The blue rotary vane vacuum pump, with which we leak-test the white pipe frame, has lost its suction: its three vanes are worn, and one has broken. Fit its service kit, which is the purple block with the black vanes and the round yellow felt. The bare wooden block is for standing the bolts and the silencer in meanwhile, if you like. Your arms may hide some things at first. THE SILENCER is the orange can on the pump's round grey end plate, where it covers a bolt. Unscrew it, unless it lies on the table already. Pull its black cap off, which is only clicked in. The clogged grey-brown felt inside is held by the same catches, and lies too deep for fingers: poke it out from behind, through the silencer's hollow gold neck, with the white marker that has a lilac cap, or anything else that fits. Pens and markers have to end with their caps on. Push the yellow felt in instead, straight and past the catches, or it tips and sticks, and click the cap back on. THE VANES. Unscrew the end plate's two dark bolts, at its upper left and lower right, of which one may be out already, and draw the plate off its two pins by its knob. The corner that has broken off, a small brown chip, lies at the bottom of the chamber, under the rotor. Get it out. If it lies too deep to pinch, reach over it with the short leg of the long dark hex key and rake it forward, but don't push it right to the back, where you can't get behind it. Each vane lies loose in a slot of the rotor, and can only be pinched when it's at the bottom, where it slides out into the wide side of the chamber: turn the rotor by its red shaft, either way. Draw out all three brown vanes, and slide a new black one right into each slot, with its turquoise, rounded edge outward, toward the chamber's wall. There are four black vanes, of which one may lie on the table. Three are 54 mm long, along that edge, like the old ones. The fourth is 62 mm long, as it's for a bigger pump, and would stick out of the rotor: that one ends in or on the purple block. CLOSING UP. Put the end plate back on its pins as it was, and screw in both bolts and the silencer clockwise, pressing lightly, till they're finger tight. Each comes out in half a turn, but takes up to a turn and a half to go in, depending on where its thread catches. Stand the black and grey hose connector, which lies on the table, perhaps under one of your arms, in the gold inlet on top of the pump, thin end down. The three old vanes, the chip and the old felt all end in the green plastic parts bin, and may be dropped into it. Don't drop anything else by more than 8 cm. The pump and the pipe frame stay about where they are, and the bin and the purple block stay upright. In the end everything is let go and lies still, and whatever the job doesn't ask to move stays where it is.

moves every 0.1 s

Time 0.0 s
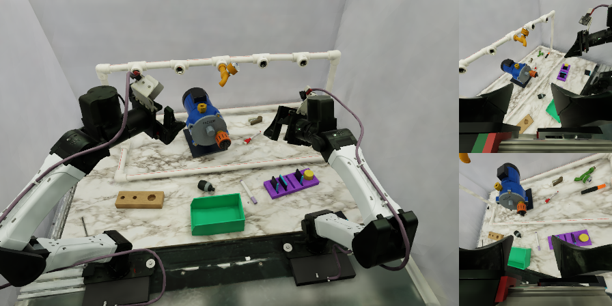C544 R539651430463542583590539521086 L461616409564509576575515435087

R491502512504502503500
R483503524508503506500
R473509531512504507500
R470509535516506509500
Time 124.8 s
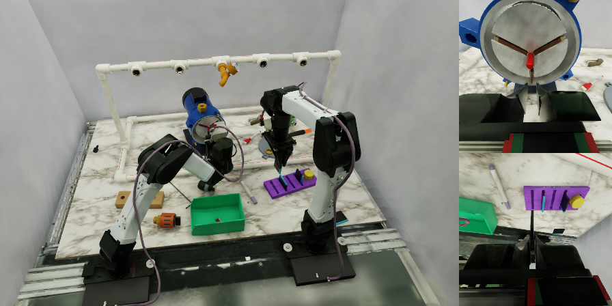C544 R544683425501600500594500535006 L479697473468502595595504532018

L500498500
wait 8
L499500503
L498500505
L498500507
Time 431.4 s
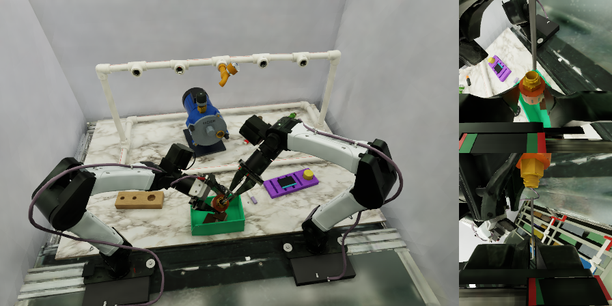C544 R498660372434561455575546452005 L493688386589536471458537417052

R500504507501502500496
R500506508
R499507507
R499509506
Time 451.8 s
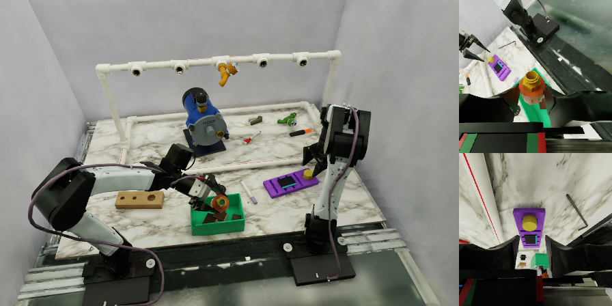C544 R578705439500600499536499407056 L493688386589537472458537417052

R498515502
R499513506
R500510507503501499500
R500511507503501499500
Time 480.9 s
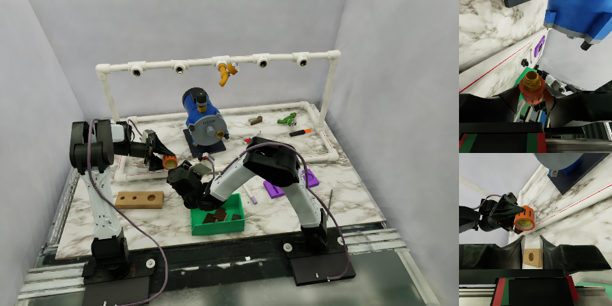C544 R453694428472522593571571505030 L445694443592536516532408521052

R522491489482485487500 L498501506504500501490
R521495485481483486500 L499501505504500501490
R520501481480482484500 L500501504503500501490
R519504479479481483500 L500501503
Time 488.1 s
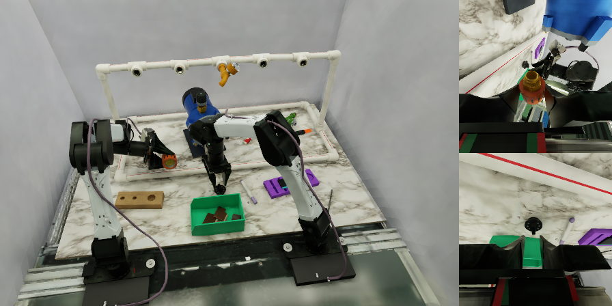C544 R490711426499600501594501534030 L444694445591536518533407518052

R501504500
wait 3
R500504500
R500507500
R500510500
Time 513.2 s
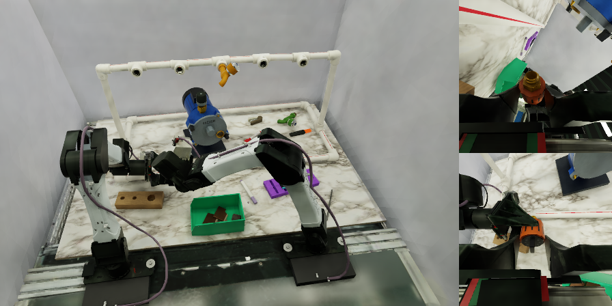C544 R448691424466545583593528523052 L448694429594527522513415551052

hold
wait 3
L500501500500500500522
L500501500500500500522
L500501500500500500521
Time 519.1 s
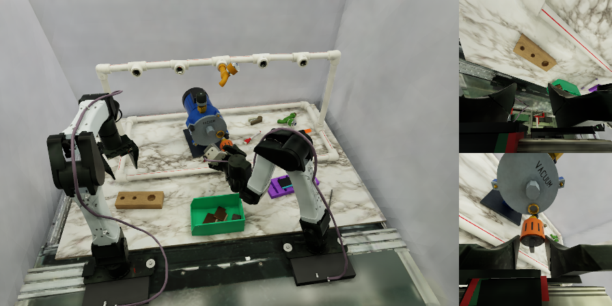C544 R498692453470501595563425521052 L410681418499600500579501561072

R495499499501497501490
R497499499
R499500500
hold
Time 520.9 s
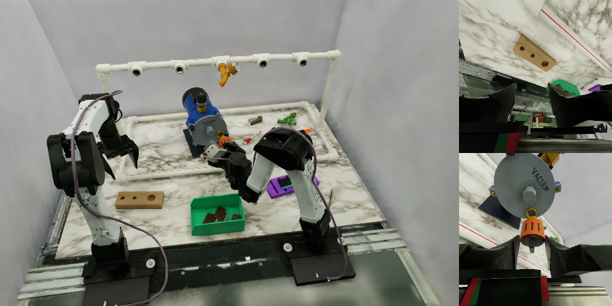C544 R497690456469498595564426520052 L410681418499600500579501561072

R494502508498499497490
R493504507498498497490
R493504508498498498490
R494504509498498498490
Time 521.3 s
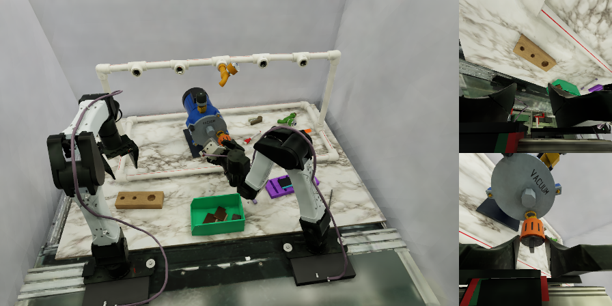C544 R496689458469498595564426520052 L410681418499600500579501561072

R495505507498499498490
R495504504498498498490
R495504501498498498490
R496504500498498498490
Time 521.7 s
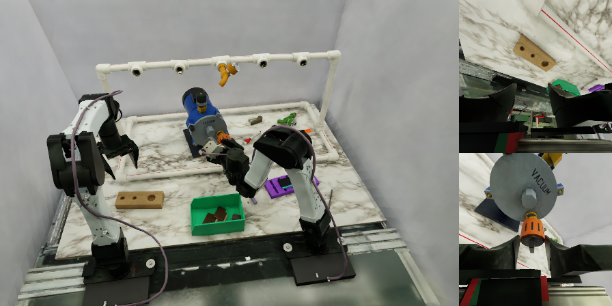C544 R496690460469499595564425520052 L410681418499600500579501561072

R496503500
R497502500
R497502500
R498501500
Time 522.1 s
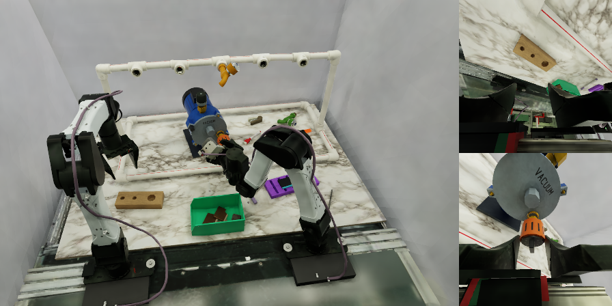C544 R495691460468501595562425522052 L410681418499600500579501561072

hold
hold
hold
R500498500
hold
hold
R500498500
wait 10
R500498500
R500498499501501501490
R500498499
R499498499
R500498500
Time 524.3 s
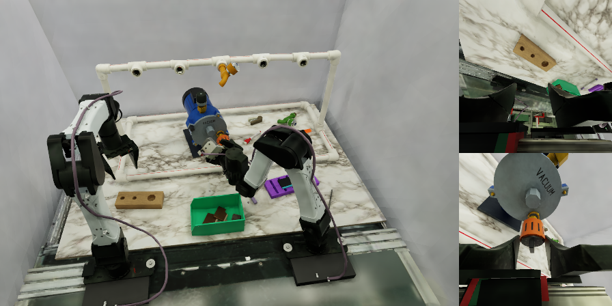C544 R495691460468501595562425522052 L410681418499600500579501561072

R500498500
R500499502
R499499503
R498500504
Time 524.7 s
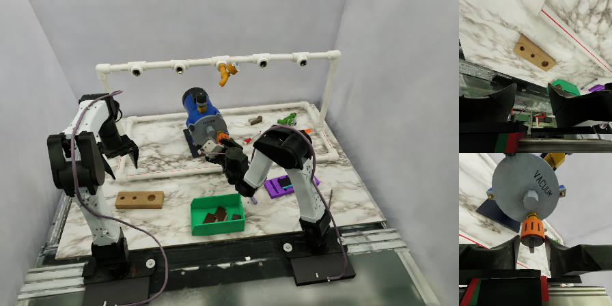C544 R495690460468500595563425521052 L410681418499600500579501561072

R498502504
R498504504
R499505505
R499506505
R499506504
R500506505
R500506504
R500506504
R500506505
R500506504
R500506504
R498506507
R497506510
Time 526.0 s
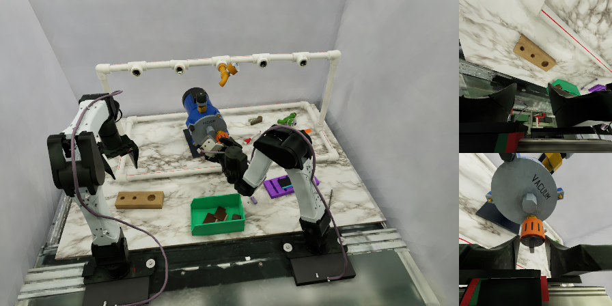C544 R494689461468499595564426520052 L410681418499600500579501561072

R497505510
R497505513
R500500500500500500490
hold
R501500500
hold
R501502499
R502504499499500499490
R502506499498499498490
R503508498498499498490
R503508498498499497490
R503508498498499498490
R503508498498499498490
R503508498498499497490
R503508498498499497490
R503508498498499497490
R503508498498499498490
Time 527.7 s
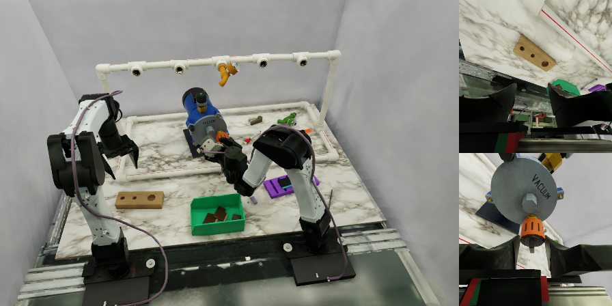C544 R494689461469499595564426520052 L410681418499600500579501561072

R503508498498499498490
R502507498
R500505498
R499503498
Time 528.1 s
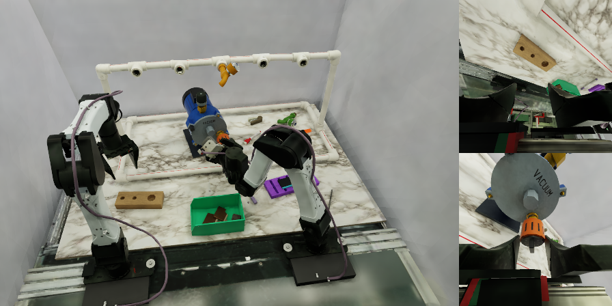C544 R495690461468500595563425521052 L410681418499600500579501561072

R499502498
R500501499
hold
hold
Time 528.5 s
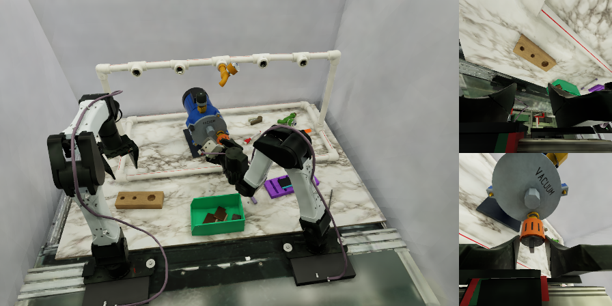C544 R495691460468501595562425522052 L410681418499600500579501561072

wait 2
R498499500
R498499501
R498499502
R498499504
R497499505
R496498505
R495498505
R496497505
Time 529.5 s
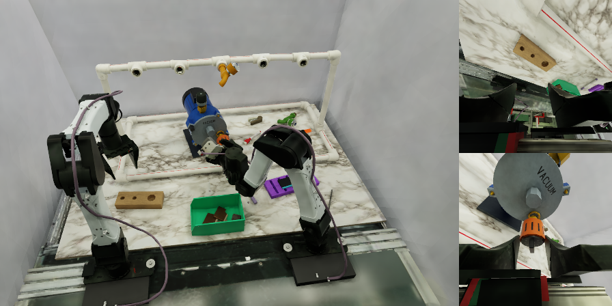C544 R495692460468502595562425523052 L410681418499600500579501561072

R496497505
R496496506
R496496505
R496497505
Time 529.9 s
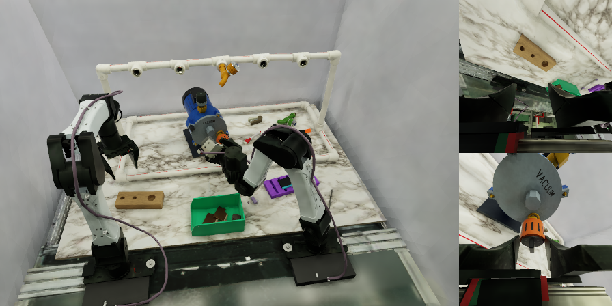C544 R494691461468501595562425522052 L410681418499600500579501561072

R498500503
R499501502
hold
hold
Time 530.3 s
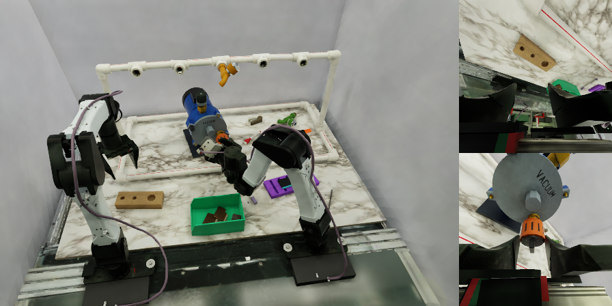C544 R494691462468501595562425522052 L410681418499600500579501561072

hold
R499499504
R498499507
R498499507
R500500500
hold
R501500499
hold
R501499500
hold
R501499500503500492490
R501499500505500485490
R501499500507500478490
R500499501509500475490
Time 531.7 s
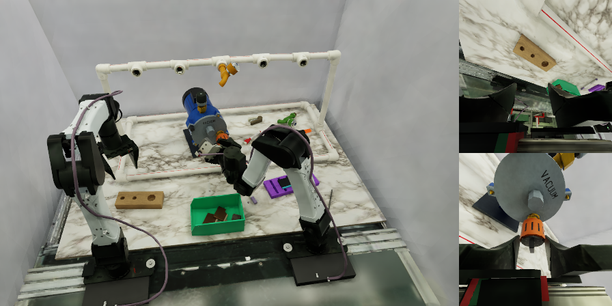C544 R494691462468502595553418519052 L410681418499600500579501561072

R500499502510500473490
R499499501510500472490
R499500500510500471490
R500500500510500470490
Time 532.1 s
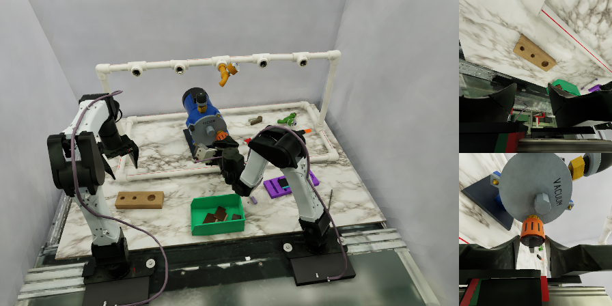C544 R494691463468501595535407513052 L410681418499600500579501561072

R501500499508500477490
R501500500505501485490
R500500500503500491490
R499500501502500495490
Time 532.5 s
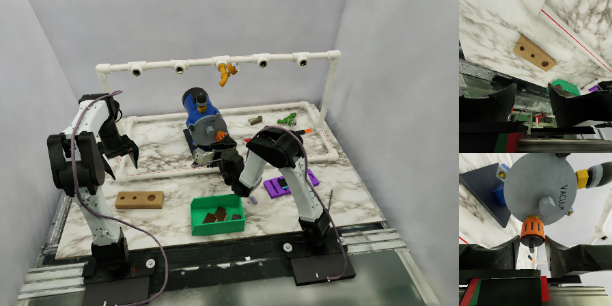C544 R494691464468502595519402508052 L410681418499600500579501561072

R500500500500500500490
hold
hold
hold
hold
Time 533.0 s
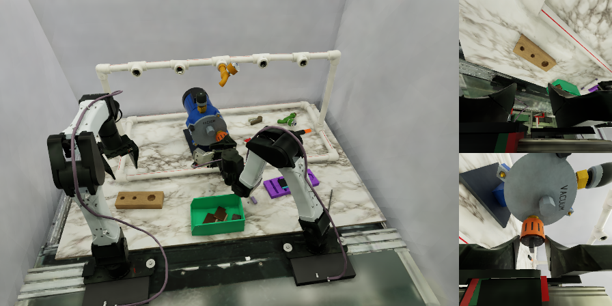C544 R494691464468501595519402508052 L410681418499600500579501561072

hold
hold
hold
R500500500494500518490
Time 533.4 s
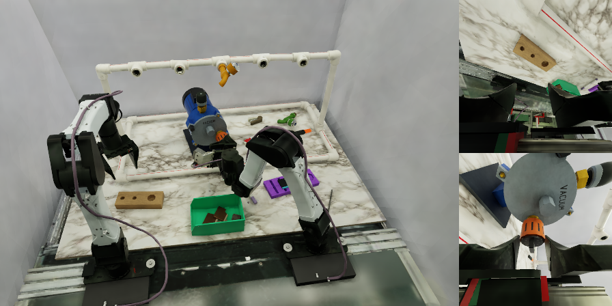C544 R494691464468501595520402508052 L410681418499600500579501561072

R500499500487500536490
R500499501481500552490
R501499501477499560490
R501499501476498564490
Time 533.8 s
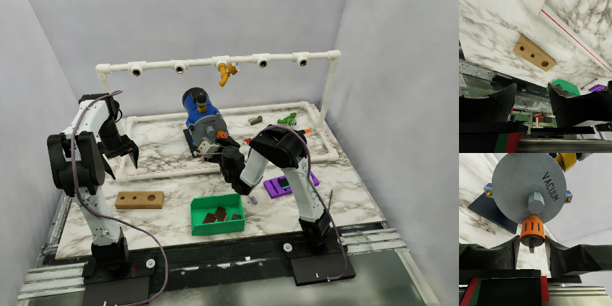C544 R493691464470500595554418518052 L410681418499600500579501561072

R502499500476497567490
R503500499476497568490
R503499498475497569490
R503500497475497569490
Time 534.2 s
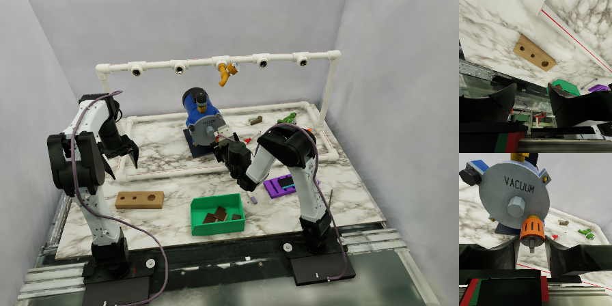C544 R494691464469500595593479531052 L410681418499600500579501561072

R503500496475498569490
R503500495475498569490
R504500495475498569490
R503501496475498569490
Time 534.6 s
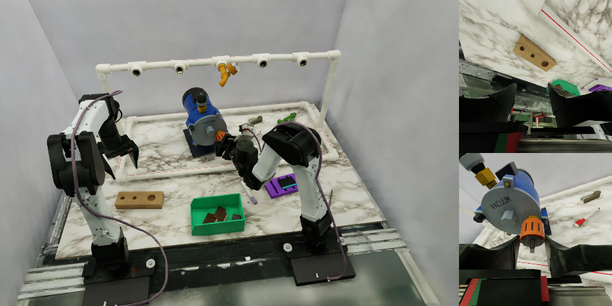C544 R494691464468500595584547528052 L410681418499600500579501561072

R503501496475499569490
R502501498475499569490
R503501496476500569490
R503501496482500550490
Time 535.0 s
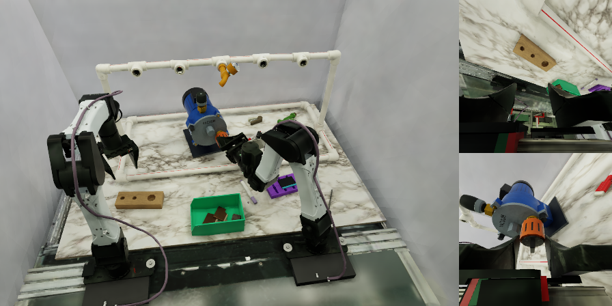C544 R495691464468500595540590513052 L410681418499600500579501561072

R500500500500500500490
R500500500500500500490
hold
R500500499
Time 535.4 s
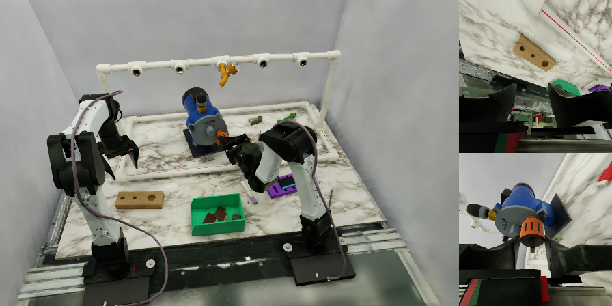C544 R495691464468500595534593511052 L410681418499600500579501561072

hold
R501500496
R502500493
R503500493
R504500490
R505500488
R505500488
R507500489
R507500489
R507500489
R507500489
R507500489
R506500489
R506500489
R507500489
R505500492
R504500494
R504500496
R503500498
R503500497
R501500496
R501500496500500499529
R502500496500500499529
R502500496500500499528
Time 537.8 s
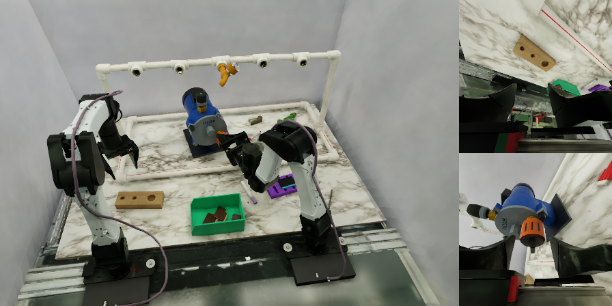C544 R495691464468500595533594511078 L410681418499600500579501561072

R501500496
R501500496
R502500497
R503500498
R504500497
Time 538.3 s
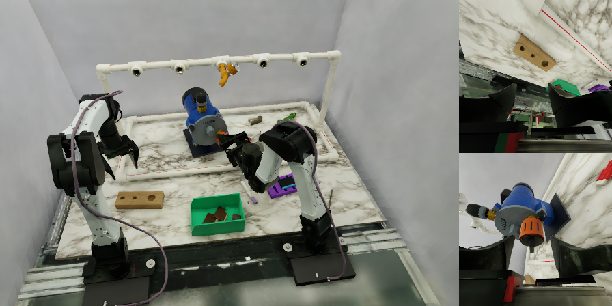C544 R495692464468501595534593511080 L410681418499600500579501561072

R504499496502500500500
R502497497508501483500
R501496498514501466500
R500496500519501451500
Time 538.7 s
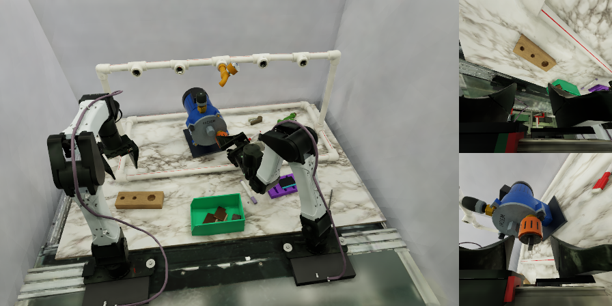C544 R496692463468500595543589514080 L410681418499600500579501561072

R500496500521502443500
R500501501521503439500
R500504502521503436500
R500503504522503435500
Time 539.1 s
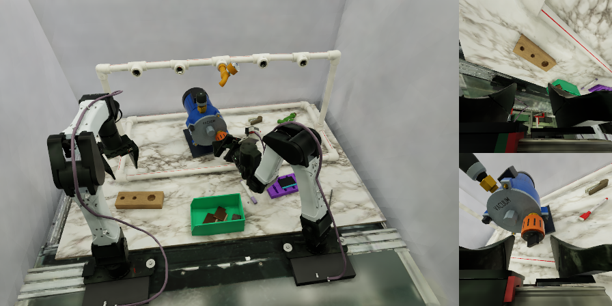C544 R495691462466499594584545531080 L410681418499600500579501561072

R501500505522504435500
R501497506523504436500
R501496505523504436500
R501498508517503453500
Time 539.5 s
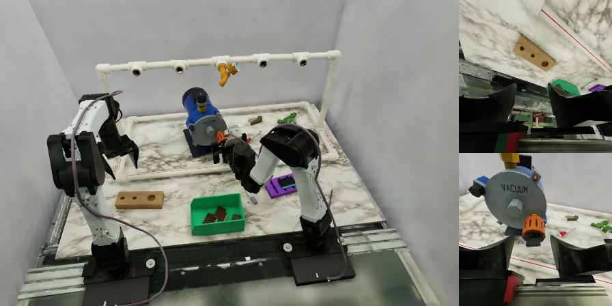C544 R494690462466498594593485533080 L410681418499600500579501561072

R501501510510503469500
R501504510504503483500
R499507507501502490500
R499509505499502494500
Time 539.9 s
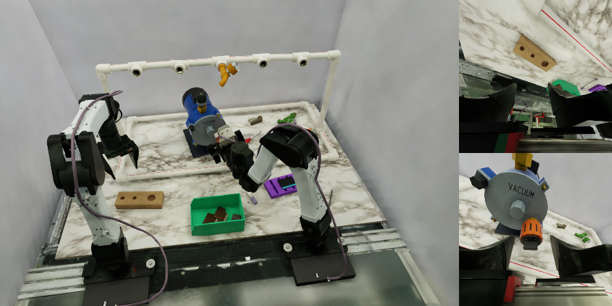C544 R494688463466497594589467531080 L410681418499600500579501561072

R499510505499502495500
R499509505499502497500
R498509505499502497500
R498509504498501498500
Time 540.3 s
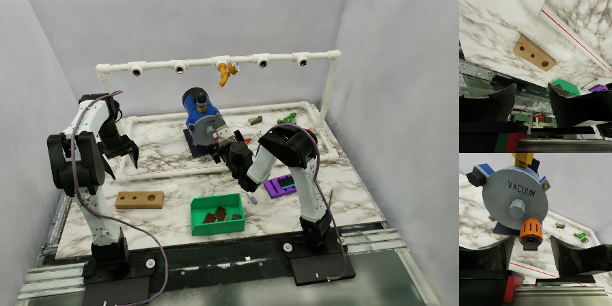C544 R494689463467497594589465530080 L410681418499600500579501561072

R499507502
R500504501
hold
hold
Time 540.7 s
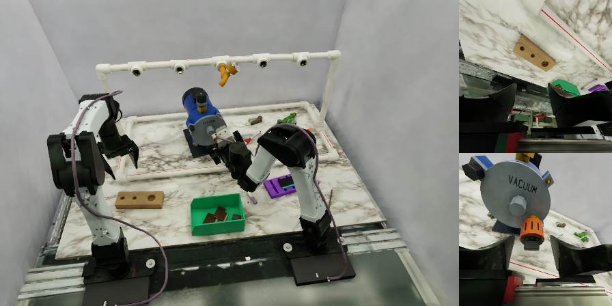C544 R494691464468500595588464530080 L410681418499600500579501561072

hold
R500499500500500500460
R500499500500500500460
R500499500500500500460
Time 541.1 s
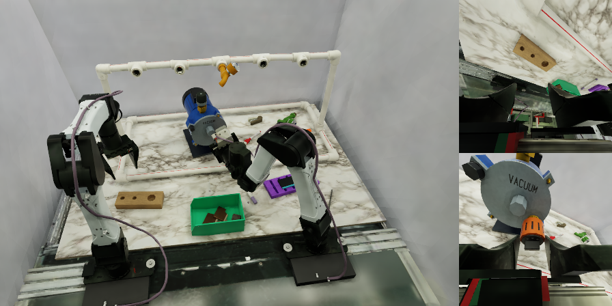C544 R494691464468500595588464530052 L410681418499600500579501561072

R500499500500500500460
R500499500500500500460
R500499500500500500460
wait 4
R500499500495500516490
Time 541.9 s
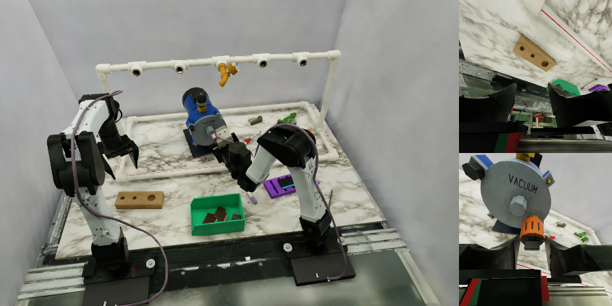C544 R494691464468500595588464530052 L410681418499600500579501561072

R500499501489499532490
R500499501484499546490
R500500500500500500490
R500500500500500500490
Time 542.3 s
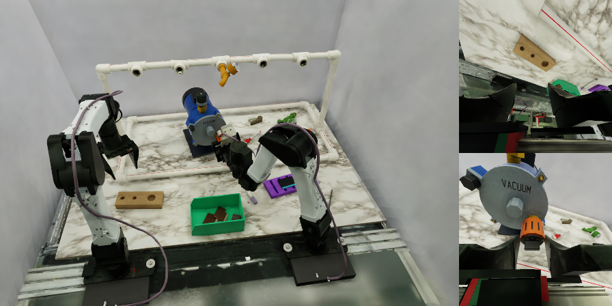C544 R494691464468500595592477531052 L410681418499600500579501561072

R501500501502500496490
hold
hold
R500500500501500499527
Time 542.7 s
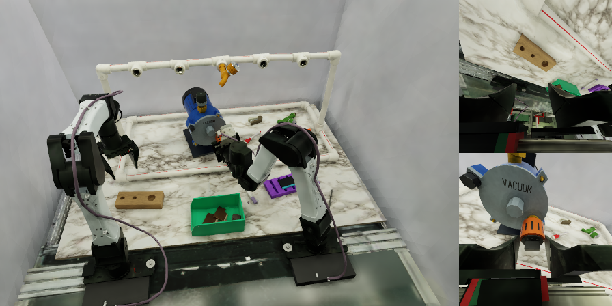C544 R494691464468500595592476531052 L410681418499600500579501561072

R500500500501500499527
R500500500501500499526
hold
hold
